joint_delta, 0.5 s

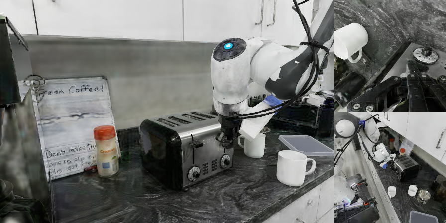R joints -34 19 38 -138 -84 138 71, 520 -33 128, 29 -50 -82, 6 86 -50, 0. Camera 143 516 375, 78 -59 -21, -61 -79 -3

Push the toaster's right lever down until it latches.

R520570478531442486553501
